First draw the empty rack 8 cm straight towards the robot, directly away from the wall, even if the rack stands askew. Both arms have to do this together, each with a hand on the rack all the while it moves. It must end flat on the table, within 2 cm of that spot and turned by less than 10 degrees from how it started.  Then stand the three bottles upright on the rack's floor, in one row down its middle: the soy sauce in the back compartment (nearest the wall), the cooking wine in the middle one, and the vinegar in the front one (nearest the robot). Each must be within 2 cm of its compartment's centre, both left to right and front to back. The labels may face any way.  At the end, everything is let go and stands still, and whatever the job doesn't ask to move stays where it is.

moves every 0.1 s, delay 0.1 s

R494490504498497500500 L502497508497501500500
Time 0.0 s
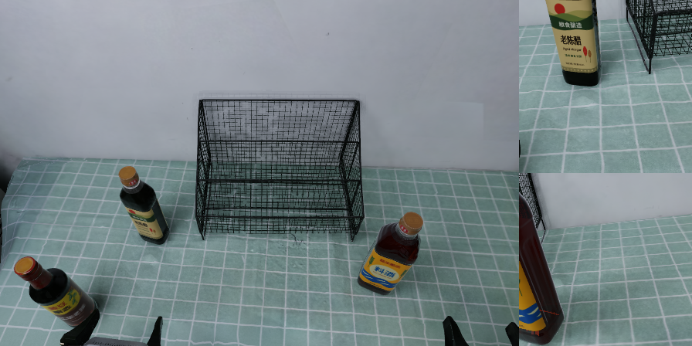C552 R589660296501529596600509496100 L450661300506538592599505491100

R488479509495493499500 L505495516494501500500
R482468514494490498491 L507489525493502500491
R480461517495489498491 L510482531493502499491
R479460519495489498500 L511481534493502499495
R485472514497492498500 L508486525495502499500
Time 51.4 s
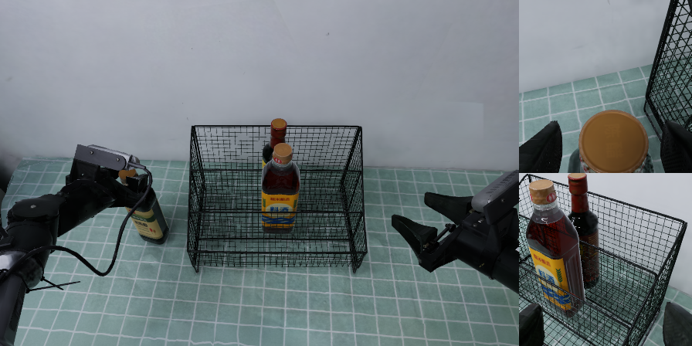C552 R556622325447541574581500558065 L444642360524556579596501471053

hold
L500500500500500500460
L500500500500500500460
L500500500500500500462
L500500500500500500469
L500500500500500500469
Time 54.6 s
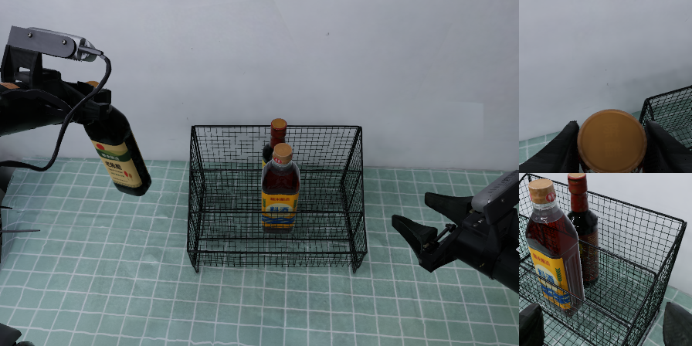C552 R556622325447541574582500558065 L444593361524556579596500471032

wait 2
L508501496500499500490
L516500491500497500490
L527502485499496500490
L535505482498496499490
L533507483498496499490
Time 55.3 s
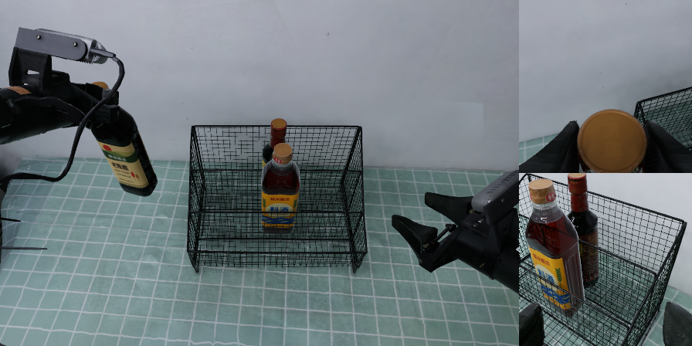C552 R556622325447541574582500558065 L449591357522555581596501473032

L532508483498496500490
L532508483499497501490
L532507483500497501490
L534507484
L535507485
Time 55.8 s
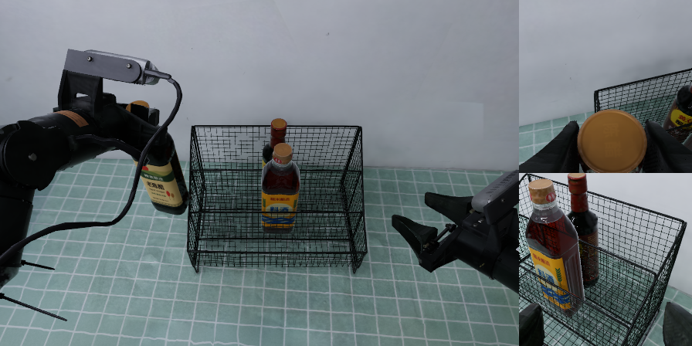C552 R556622325447541574582500558065 L465592348522556580597500474032

L534507487
L534508489
L534509491501498502490
L534509492502498503490
L534510495502497503490
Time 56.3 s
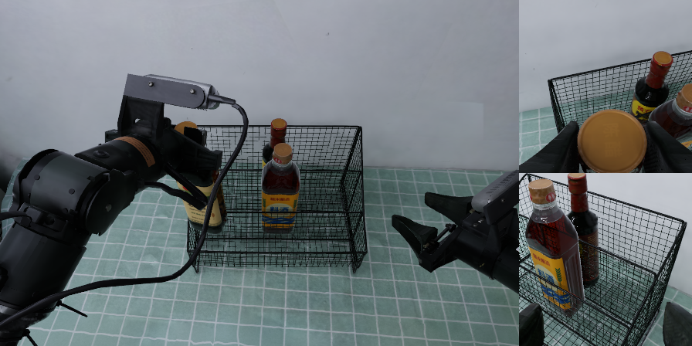C552 R556622325447541574582500558065 L482595341523556579597498474032

L535511497502496503490
L535513500502495504490
L535518503501493505490
L534519505501491505490
L531516506501490505490
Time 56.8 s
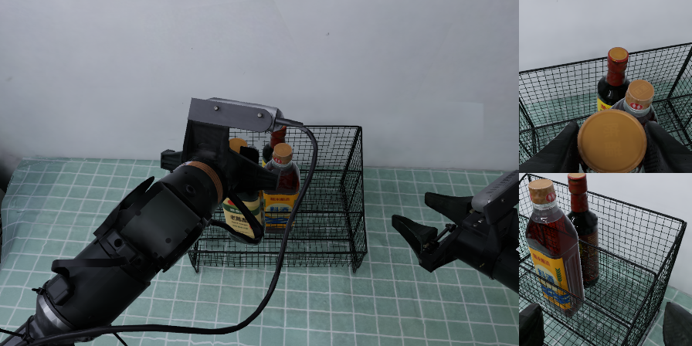C552 R556622325447541574582500558065 L499598337521556580597497476032

L521509506502492505490
L514506509503492505490
L510505511504492505490
L508506512504492505490
L507506511504493506490
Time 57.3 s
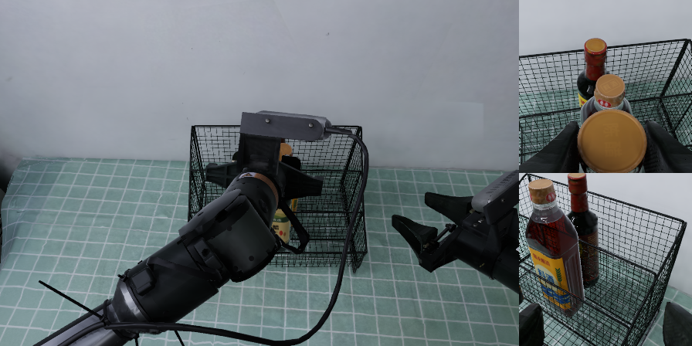C552 R556622325447541574582500558065 L510603338515557581599497484032

L505504510504494506490
L502503509504494506490
L501502509504494506490
L501501509504494506490
L501502508504494506490
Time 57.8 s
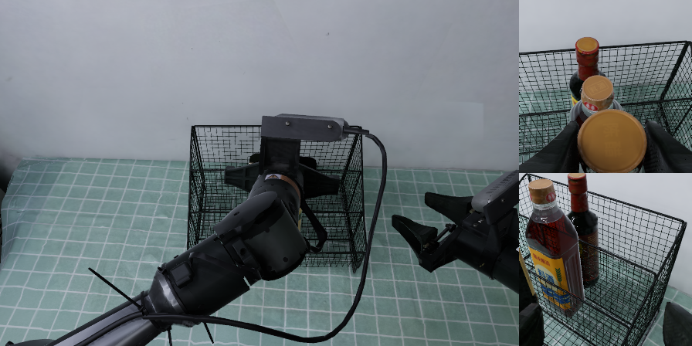C552 R556622325447541574582500558065 L514606340512557581599497488032

L499501507504495506490
L496500506504495506490
L494499506504496506490
L493498505504496506490
L493498505504496506490
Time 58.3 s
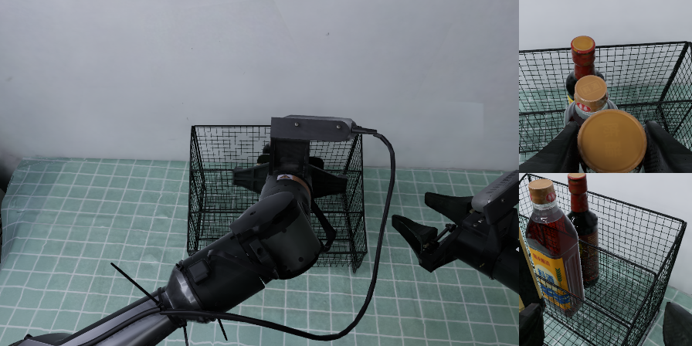C552 R556622325447541574582500558065 L516607340510557582599497489032

L493498505504496506490
L494497505503497505490
L495497504503498504490
L497498502
L499499501
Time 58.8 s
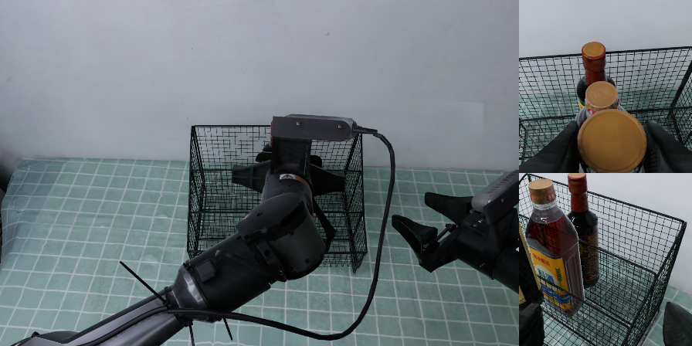C552 R556622325447541574582500558065 L515606342506555583600501492032

hold
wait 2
L498504506498500500490
L497506513497501500490
L498510511497501500490
L499513508
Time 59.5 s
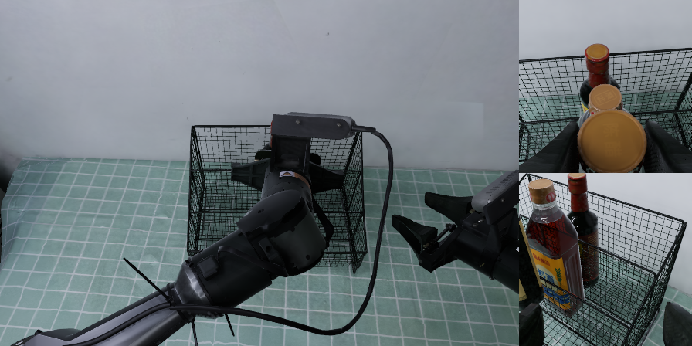C552 R556622325447541574582500558065 L514607343504555583600502493032

L501516504
L502520502
L500522501
L498522501
L498524500
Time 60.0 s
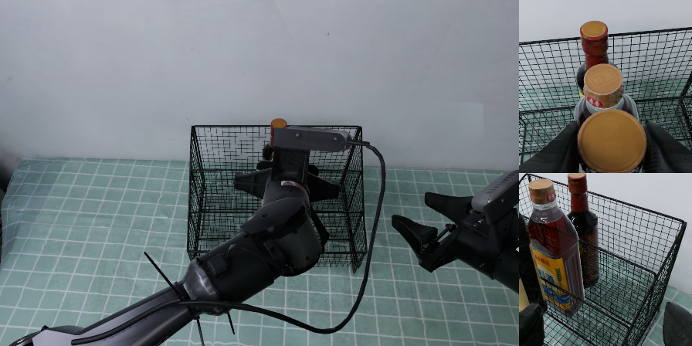C552 R556622325447541574582500558065 L515617344504558582600504492032

L498523499
L498520499
L498511499
L497507499
L497506499
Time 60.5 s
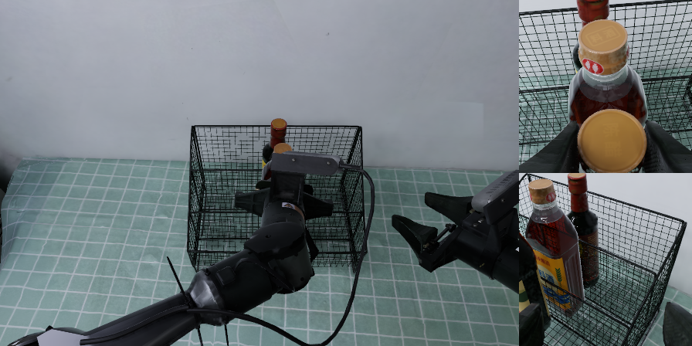C552 R556622325447541574582500558065 L515627344504557582600504492032

L497507499
L497506498
L497505498
L497505498
L497505498
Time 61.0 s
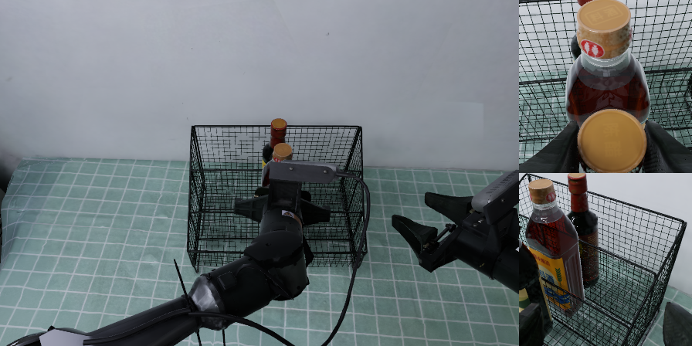C552 R556622325447541574582500558065 L514631344505557582600503492032

L497506498
L497506497
L498505497
L498505497
L498505498
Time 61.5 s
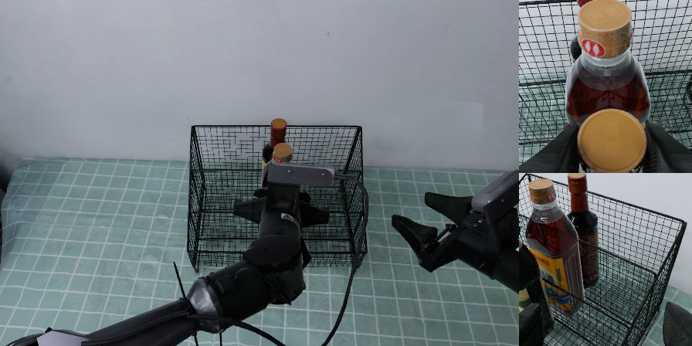C552 R556622325447541574582500558065 L514631344506555583600502492032

L498505498
L498505497
L498505498
L498505498
L498505498
L499504498
L499504499
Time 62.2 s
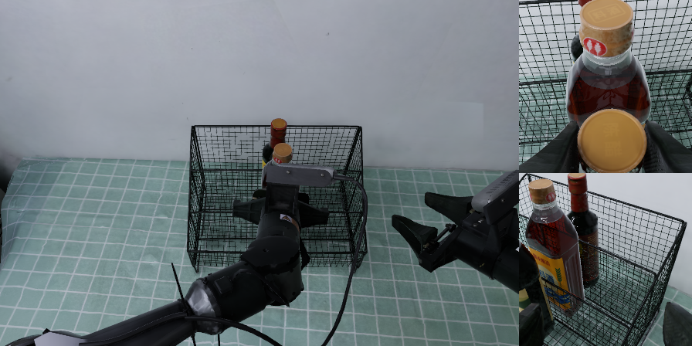C552 R556622325447541574582500558065 L514631344506555583600502492032

L499504499
L499504499
L499504499
L499503499
L499503500
L499503500
L500503500
L499503500
L499503500
L500503500
L500502500
L500502500
L500502500
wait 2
L500501500499500501523
L499501500499500501523
L500501500499500501518
L500498502
L500498502
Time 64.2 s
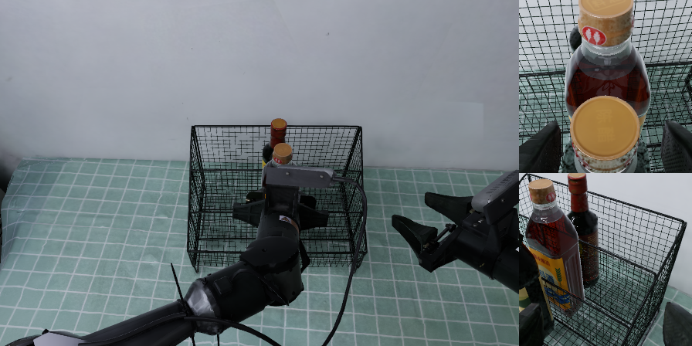C552 R556622325447541574582500558065 L514633343506557582600501492053

L500497502
L500497502
L500492491501500500507
L499488480501500500507
L491474469501500499510
L483462463501501499507
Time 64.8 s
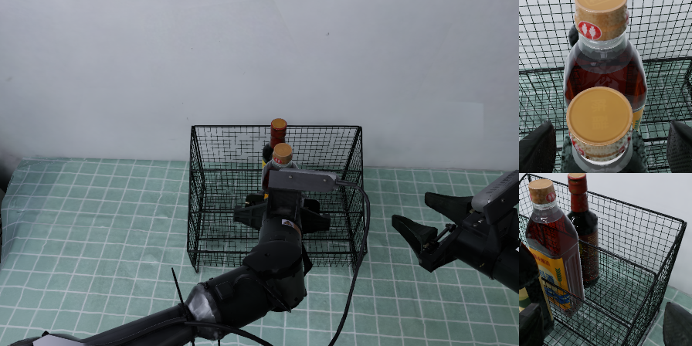C552 R556622325447541574582500558065 L514631340506557582600502491061

L472453469
L467450476499499500500
L476464486
L487480491
L495494495
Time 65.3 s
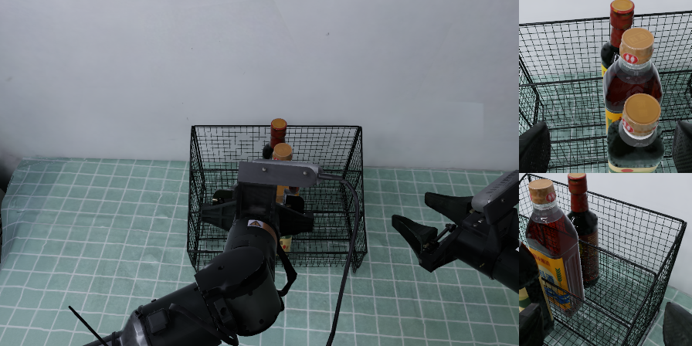C552 R556622325447541574582500558065 L505614331505556583600503492066

L498498497
L498497497
L498497498
L499497498
L499498499
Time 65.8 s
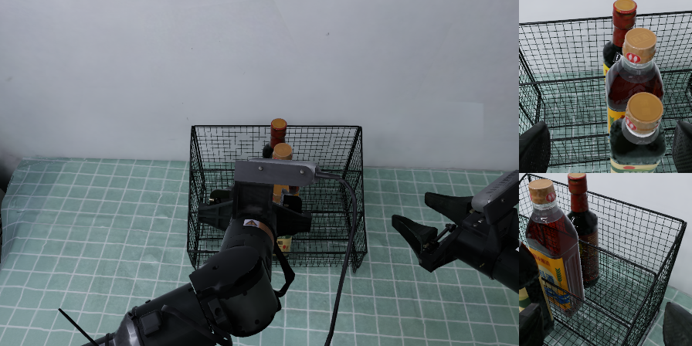C552 R556622325447541574582500558065 L504614331505556582600502492066

hold
hold
hold
hold
hold
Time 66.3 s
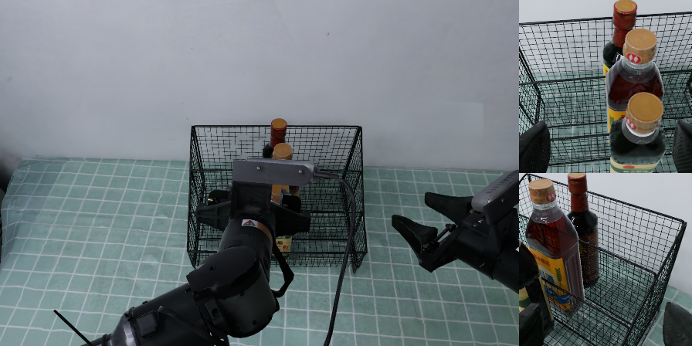C552 R556622325447541574582500558065 L504613330505556582600502492066

hold
hold
hold
hold
hold
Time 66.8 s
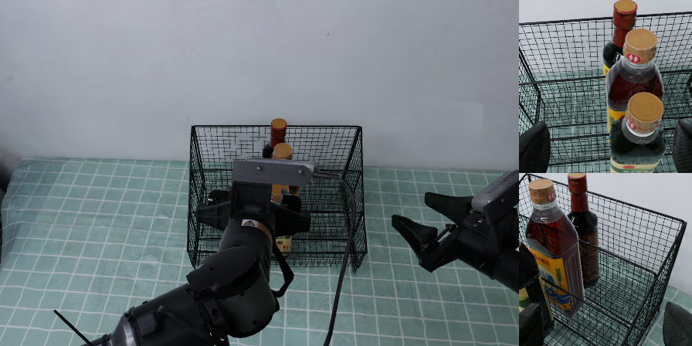C552 R556622325447541574582500558065 L504613330505556582600502492066

hold
hold
hold
hold
hold
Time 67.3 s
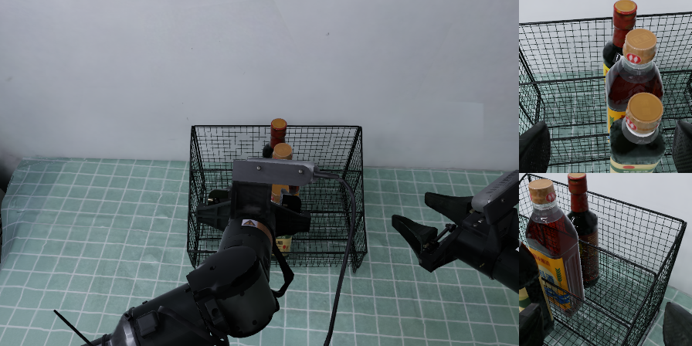C552 R556622325447541574582500558065 L504613330505556582600502492066

done
